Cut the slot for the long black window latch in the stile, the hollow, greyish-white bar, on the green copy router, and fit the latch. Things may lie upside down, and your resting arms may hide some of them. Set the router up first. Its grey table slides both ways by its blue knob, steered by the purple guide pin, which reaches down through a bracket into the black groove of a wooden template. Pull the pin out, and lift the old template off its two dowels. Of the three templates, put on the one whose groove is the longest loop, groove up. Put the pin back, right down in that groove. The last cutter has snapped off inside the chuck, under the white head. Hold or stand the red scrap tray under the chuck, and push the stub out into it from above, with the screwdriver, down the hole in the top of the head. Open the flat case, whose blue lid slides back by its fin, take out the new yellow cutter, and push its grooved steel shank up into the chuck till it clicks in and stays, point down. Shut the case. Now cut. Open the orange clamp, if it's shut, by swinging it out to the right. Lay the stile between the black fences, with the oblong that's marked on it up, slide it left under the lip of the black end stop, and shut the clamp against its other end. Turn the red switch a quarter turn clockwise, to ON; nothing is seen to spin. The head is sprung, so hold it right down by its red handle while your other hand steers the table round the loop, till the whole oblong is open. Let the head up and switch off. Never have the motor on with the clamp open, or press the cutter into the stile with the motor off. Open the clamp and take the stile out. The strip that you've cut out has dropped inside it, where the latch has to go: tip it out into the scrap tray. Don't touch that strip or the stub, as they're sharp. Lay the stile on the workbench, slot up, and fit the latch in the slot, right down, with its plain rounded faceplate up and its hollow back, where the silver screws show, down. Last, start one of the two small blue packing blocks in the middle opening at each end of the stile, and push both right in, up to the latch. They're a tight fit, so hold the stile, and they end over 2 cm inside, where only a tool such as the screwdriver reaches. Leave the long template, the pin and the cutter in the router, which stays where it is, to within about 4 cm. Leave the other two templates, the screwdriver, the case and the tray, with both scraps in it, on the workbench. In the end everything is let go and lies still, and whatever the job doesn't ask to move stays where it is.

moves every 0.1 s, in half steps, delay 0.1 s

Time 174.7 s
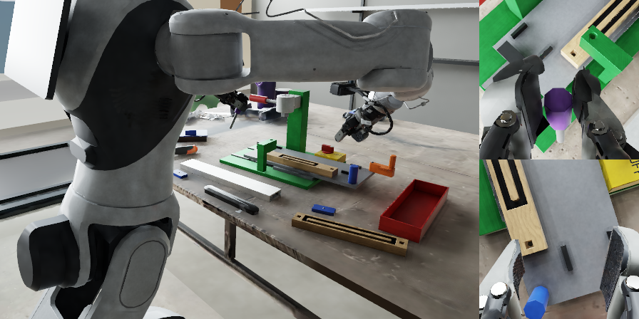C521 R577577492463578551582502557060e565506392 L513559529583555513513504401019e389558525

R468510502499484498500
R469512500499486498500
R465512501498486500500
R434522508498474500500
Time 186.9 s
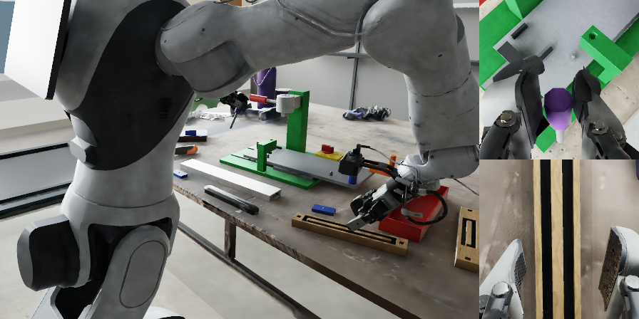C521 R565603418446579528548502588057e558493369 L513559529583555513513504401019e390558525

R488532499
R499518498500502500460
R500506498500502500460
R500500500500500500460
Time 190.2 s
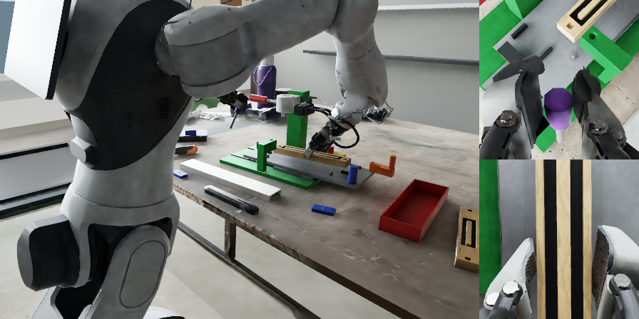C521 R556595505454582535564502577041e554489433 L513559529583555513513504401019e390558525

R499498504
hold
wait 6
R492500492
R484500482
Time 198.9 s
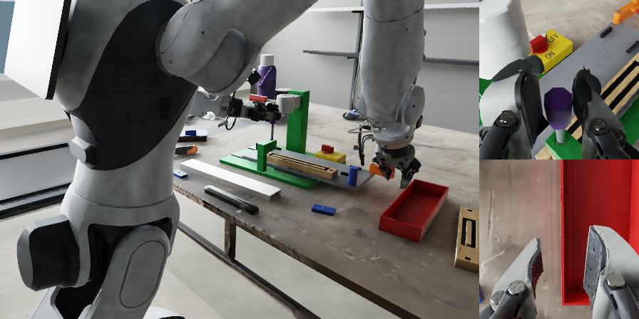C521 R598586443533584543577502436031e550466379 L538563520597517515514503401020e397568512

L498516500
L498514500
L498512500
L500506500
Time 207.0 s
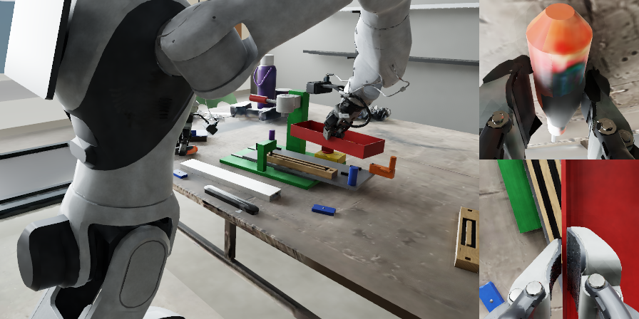C521 R563576490465584541578502563003e558477404 L452609554485599499535505407031e392511555

R459544572501470502498
R455548563502474500498
R455550557502480500498 Le507488504
R471530534500488502498 Le507488504
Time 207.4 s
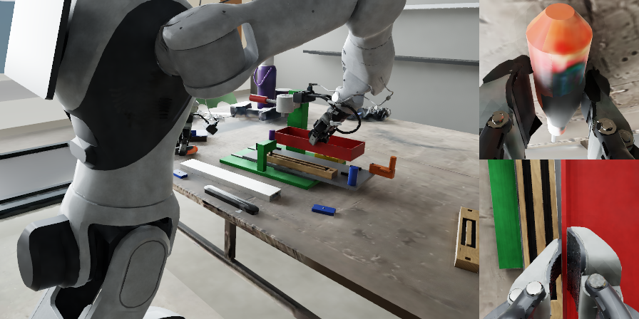C521 R556585500458584535566502575003e559485417 L452609554485599499535504407031e392510555

R486508513
R499496506
R499496506
R499496506
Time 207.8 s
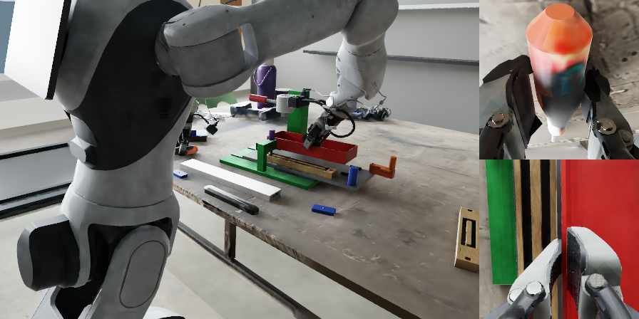C521 R554587503457584532563503578003e559488422 L452609554485599499535504407031e393509555

R497496505
R497496505
R497496505
R497496505
R497496505
R497496505
R497496503
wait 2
L502462499
L506424500500500498490
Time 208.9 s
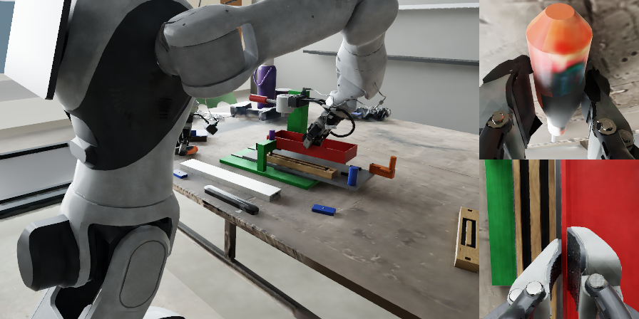C521 R554587503456584533563503578003e559488422 L452608553484599499535504407031e392508555

L534406496502502482490
L556406489505504472490
L572406483507506465490
L581408481506506460490
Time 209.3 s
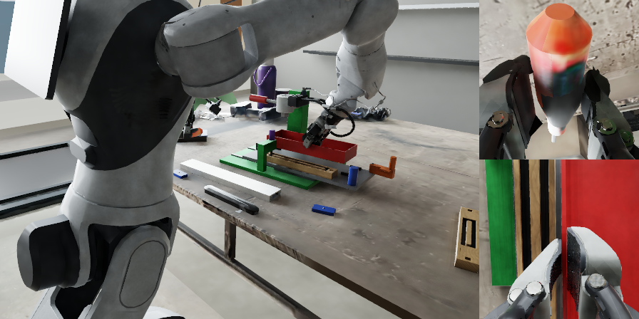C521 R554587503456584533563503578003e559488422 L462588552501600502533501406031e387503554

L581408481506506460490
L583408482508506461490
L583406482508506459490
L583408480506506458490
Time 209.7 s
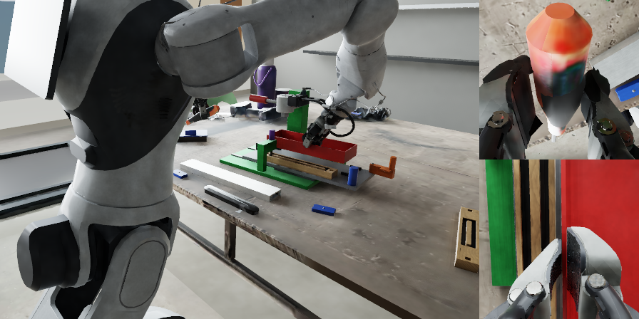C521 R554587503456584533563503578003e559488422 L478572548526596505530497405031e384500553

L583410480506506458490
L583412480508508459490
L586414478509508457490
L586414476507508456490
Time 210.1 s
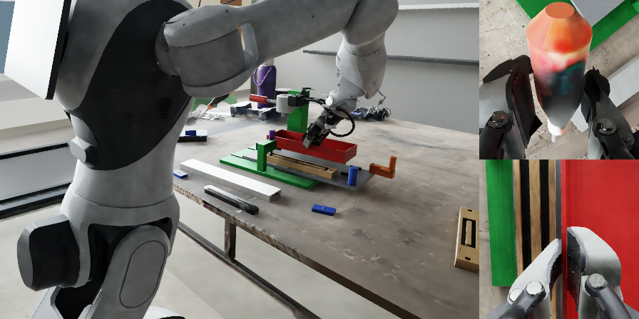C521 R554587503456584533563503578003e559488422 L499551544559580508523494403031e385499553

L587418474507508456490
L589420475509508457490
L589426473507508456490
L591426473507508456490e544528513
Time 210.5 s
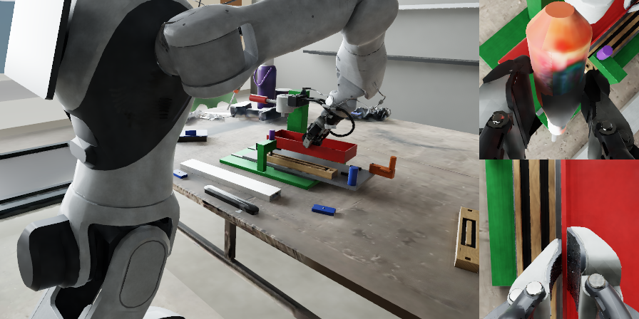C521 R554587503456584533563503578003e559488422 L519533539582556508515493401031e390500555

L591430475507508456490e552536513
L593428474505508454490
L591432475507506454490
L591432473507508454490
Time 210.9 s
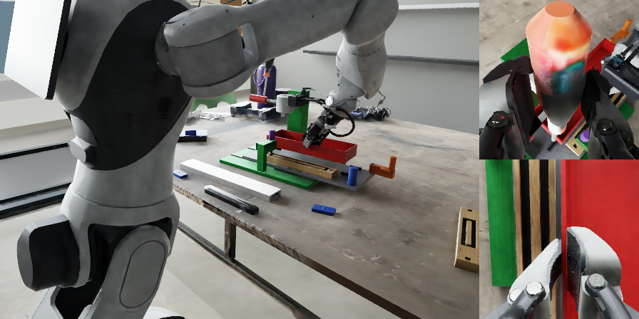C521 R554587503456584533563503578003e559488422 L536518535596529507509495401031e399505557

L553464485502504476490
L514496495
hold
hold
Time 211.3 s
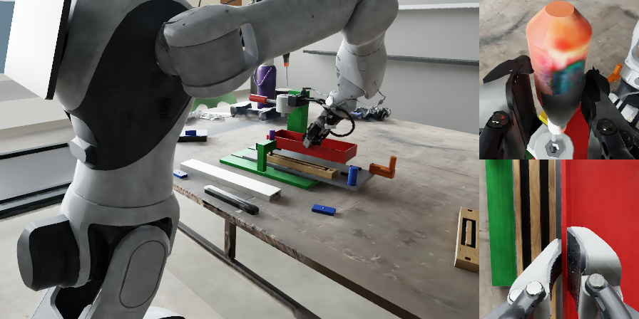C521 R554587503456584533563503578003e559488422 L546511532599513505506496400031e407508558

hold
L504518499499502506490
L508534500499502512490
L506536500500502510490
L502526499
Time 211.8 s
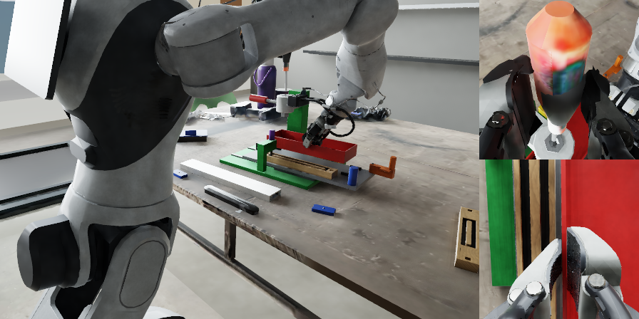C521 R554587503456584533563503578003e559488422 L547516532598519504505496400031e408508558

L500526498
L500530498
L500536498
L500540500
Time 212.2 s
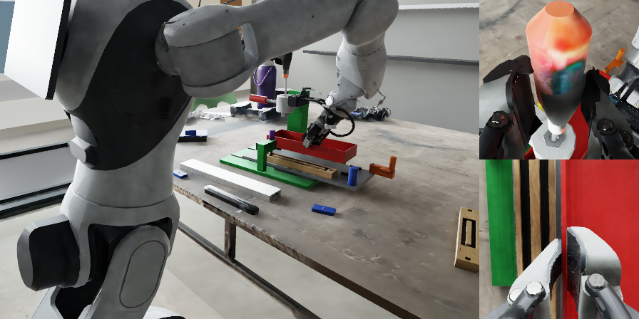C521 R554587503456584533563503578003e559488422 L547520532598519504505496400031e408510557

L500542500
L500542498
L500534498e499524496
L500528498e499522496
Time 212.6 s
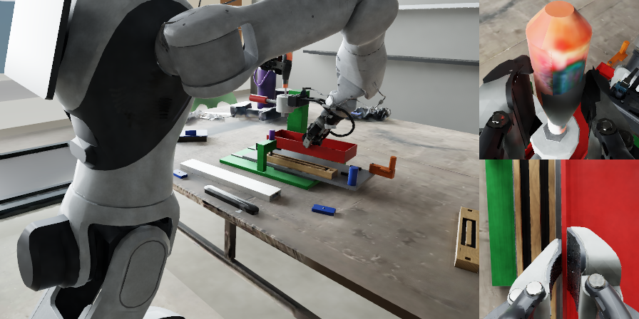C521 R554587503456584533563503578003e559488422 L547529532598519504505496400031e408513557

L500514500
L500506498
hold
hold
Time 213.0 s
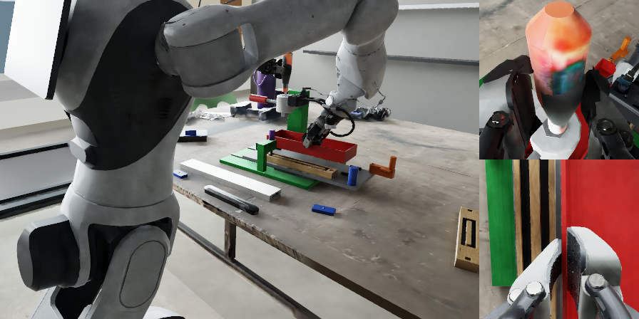C521 R554587503456584533563503578003e559488421 L547531532598519504505496400031e408515557

hold
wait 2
R520478478500510500498 L500462500
R542456455500518500498 L500422500
R559448438500526498498 L500390500
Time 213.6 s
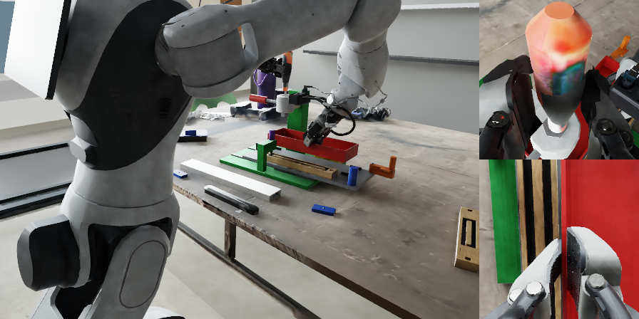C521 R557583499458584535568503574003e559485416 L547525532598521503505495400031e408513557

R558450434500532498498 L498388501501498496490
R555456436500534500498 L482432531489486503490
R554460441500536500498 L465474557478474513490e478500499
R562454458500536500498 L445520579470466521490e462512497
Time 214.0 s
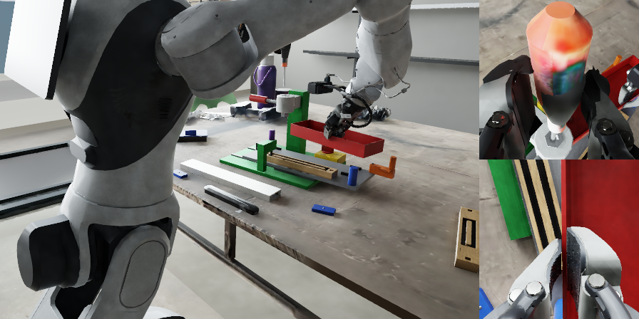C521 R567574489467584544582502557003e559478402 L544512536597524509512490401031e407508558

R571444472500536500498e490482448 L434542580464462522490
R582440486500536498498e491486461 L421562577461458523490
R584438492500536498498 L412566564463460524490
R585456482500542498498 L406570555466462522490
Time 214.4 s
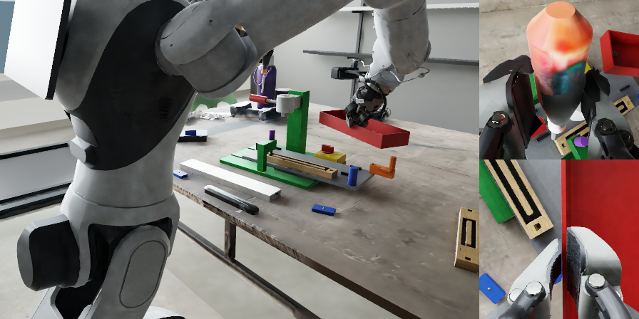C521 R581564485479584551594503534003e557473393 L529523552586544526542469415031e398510556

R584476470500546498498 L404570552466462522490
R575500457498544500498 L403572548466464522490
R566510453498544500498e501516455 L401572547466462522490
R559524447498546500498e504524450 L400574547466462522490
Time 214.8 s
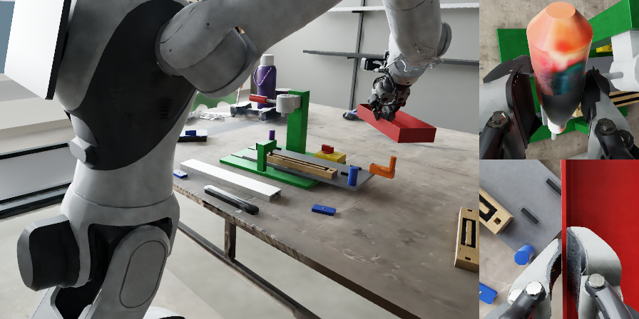C521 R597560479498584555600502501003e555472388 L508540562568566532568458440031e387509553

R554528450501544502498 L399570549469462523490
R547538446501544502498 L399570551469462523490
R549548438500546500498 L397568548469462523490
R530564437500540502498 L398568546470462521490
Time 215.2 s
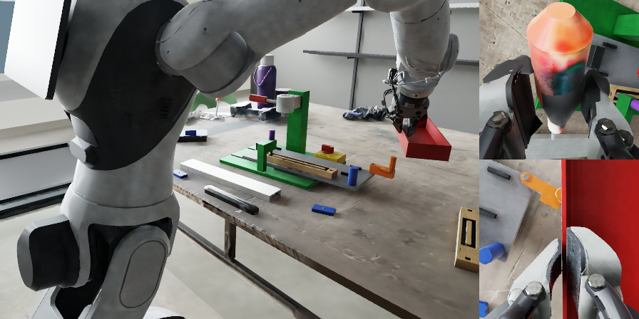C521 R610566469517583553595502467003e556476379 L486557569547584528587460471031e377498550

R520574437500534502498e505542462 L396568544470464521490
R494586443500520502498e506548460 L397570540470464521490
R474590454500510502498 L399570534468464519490
R462592462 L397568532470466519490
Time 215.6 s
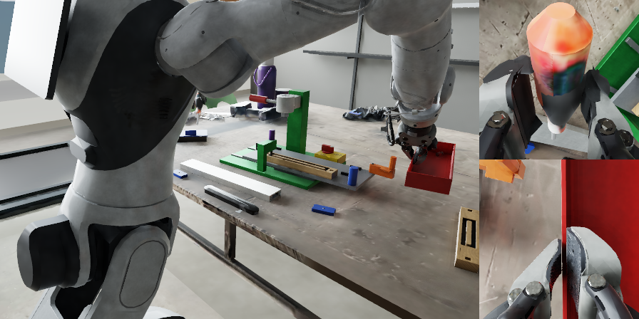C521 R613580459528583548586501448003e557483373 L464572575527595516596472503031e372493546

R462590464 L397572524470466519490
R472582472e509542490 L395572515473470518490
R484572482e510540500 L393574506473472518490
R494554492 L396576503475472516490
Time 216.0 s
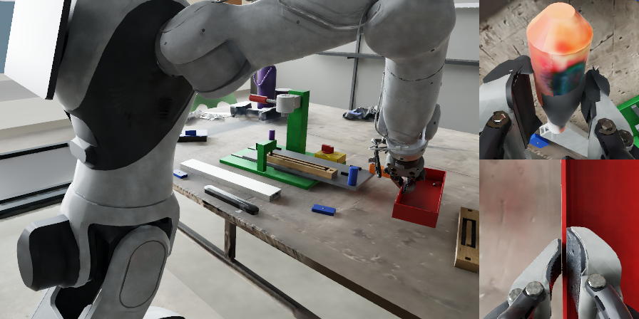C521 R607598453527583548585502448003e558490371 L439589577510599498594491532031e370491545

R497542495 L399576499475472516490
R499524498498500500516 L425574496481480512490e529484516
R500510498500500502516 L453570499490488508490e548474524
R500502498500500502512 L473554499496496507490
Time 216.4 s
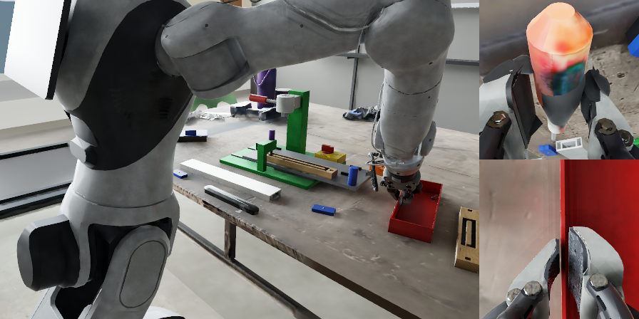C521 R606603453527583548585502448015e560493373 L425603577505599486589502545031e373491547

R499504496 L484544496
R499504496 L497522497498500501520
R499504498 L499508498498500500520e513494505
R499504498 L502500500500500498516
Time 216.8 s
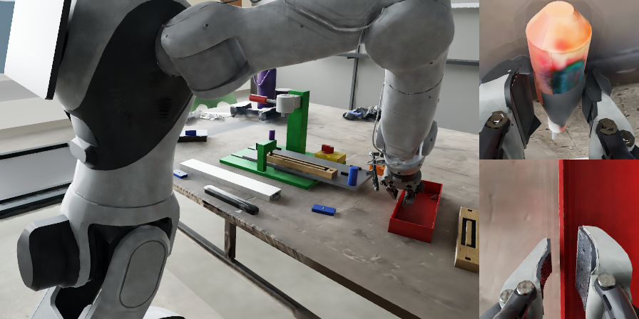C521 R607603453527583548585502447018e560493373 L423609576502599485589505545039e378490549

R499504496
R497504495
R497504495
R497504495
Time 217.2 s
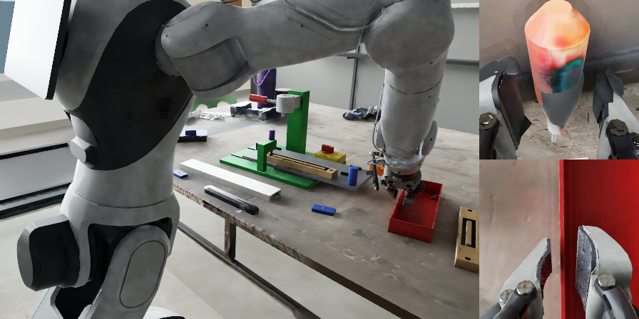C521 R607603453527584548585502447018e560493373 L423609577503599485589504545049e378489549

R497504495
R497506495
R499504496
R499504496
R499502496
R500502498
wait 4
L506460501501500502500
L509420504505502503500
L537416517516510500500
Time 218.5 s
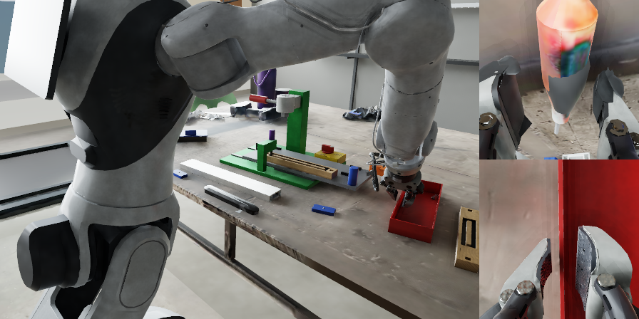C521 R606604452527584547585502447018e560493373 L423601576500599486589507545049e378486548

L554430524526516502500e521446497
L565442527533522508515e556432508
L568448534538528512515
L577470530538530512509
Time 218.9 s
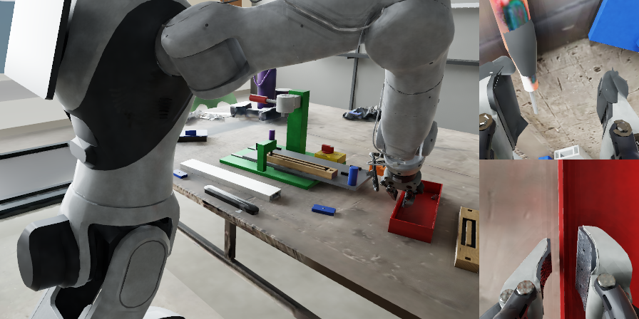C521 R606604452527584547585502447018e560493373 L435589584495599510594502533062e384477548

L581486531540528512500e601456517
L580504528542530515500e622464516
L577514530541530517500
L545514509520518509500
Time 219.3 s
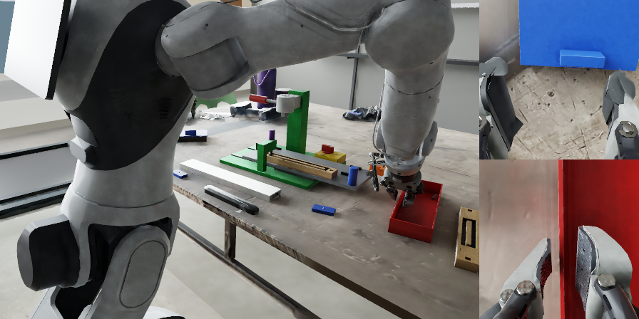C521 R606604452527584547585502447018e560493373 L449586592491592538599503517063e399471550

L515508498503506503500
hold
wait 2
L506526500500502500495
L506550500500502500495
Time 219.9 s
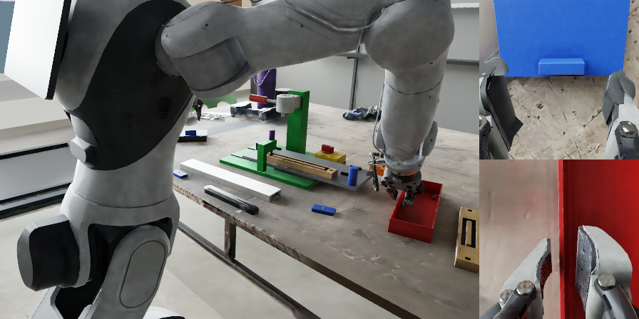C521 R606604452527584547585502447018e560493373 L453588593491590543599505512063e407472551

L502556499
L500552500
L500538500
L499526498e522510503
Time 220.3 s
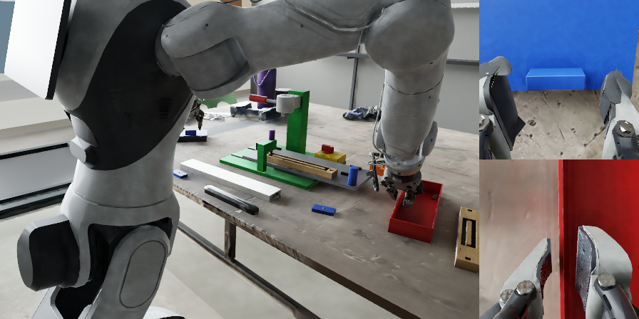C521 R606604452527584547585502447018e560493373 L454599593491590543599505511059e412477553

L502512500500500500460e516500500
L500504502502500500460
L500502500500500498460
L500502498500500500460
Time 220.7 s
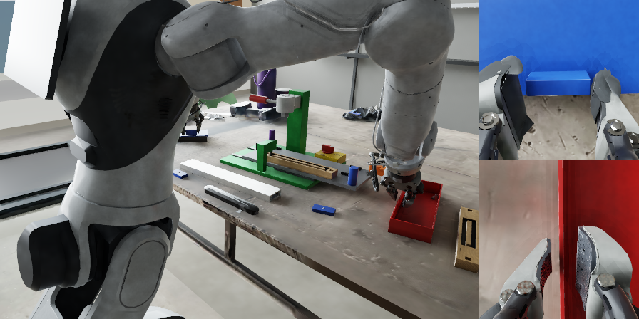C521 R606604452527584547585502447018e560493373 L454600593491589544599505511045e414478554

L500502498500500500460
L500502498500500500460
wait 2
L499502512
L498504526
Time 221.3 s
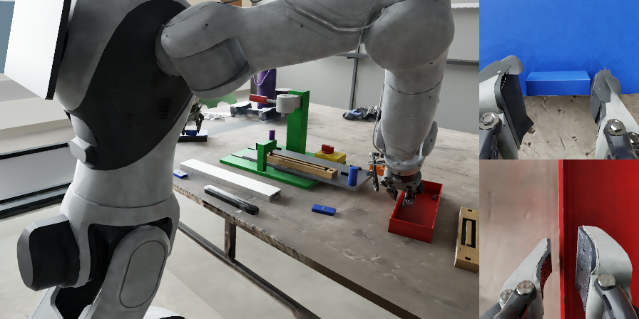C521 R606604452527584547585502447018e560493373 L454600593491589544599505512045e414478554

L496504542
L494504550
L493504552
L493504552
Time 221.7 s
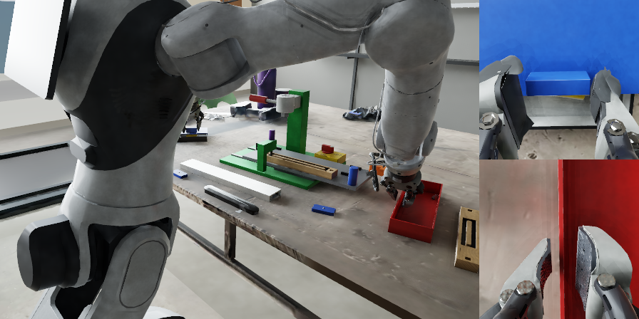C521 R606604452527584547585502447018e560493373 L453600603491589544599505511045e415479554

L496504540
L497504528
L499504512
L500504502
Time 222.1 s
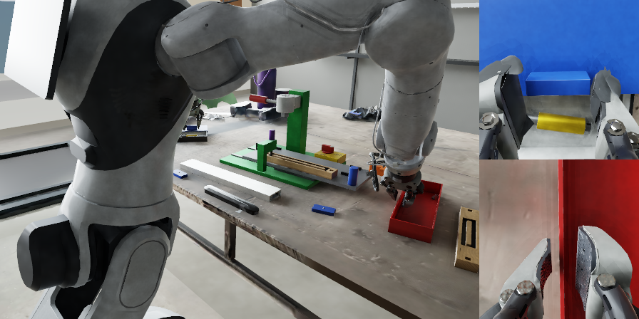C521 R606604452527584547585502447018e560493373 L452600610490589545599505512045e416481554

L501504496498500500518
L501504496498500500518
L499504496498500500515
hold
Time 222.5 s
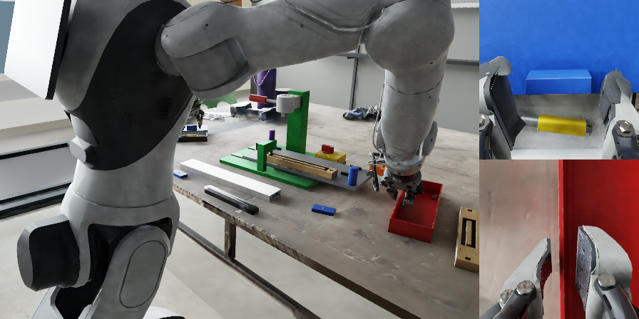C521 R606604452527584547585502447018e560493373 L452601610490589544599505512061e416481554

hold
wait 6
L495468495499494498500
L490434489497486495500
L484448483496476493500
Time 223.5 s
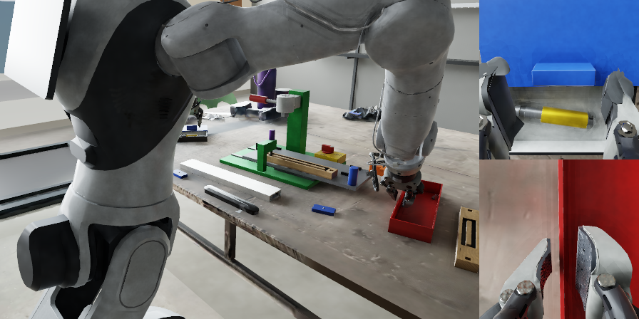C521 R606604452527584547585502447018e560493373 L450595608489590542599504517062e412479554

L479478478494470492500
L466500465490458491463
L463502460489450487463
L465506460487448486476
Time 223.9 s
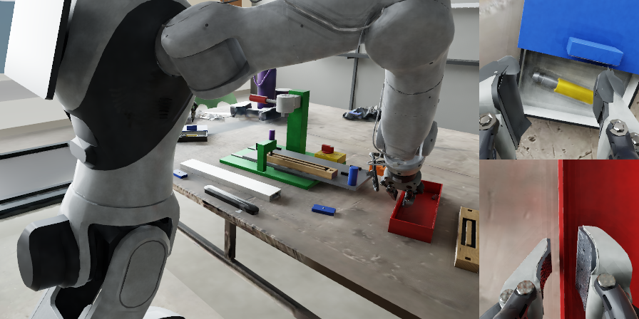C521 R606604452527584547585502447018e560493373 L445594602485593533591499541040e405476553

L468504463489448487494
L477504476489450487500
L484506482487448486500e488500499
L493504496489446487500e498502500
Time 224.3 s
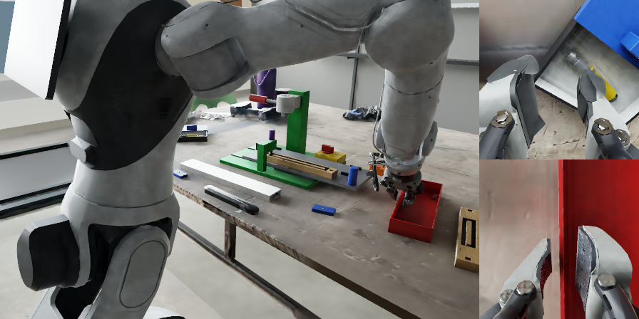C521 R606604452527584547585502447018e560493373 L439596592486598515564497577026e398478553

L497504503490448489500
L506506510490448489500
L511506513488448489500
L511504515492460492500e492530508
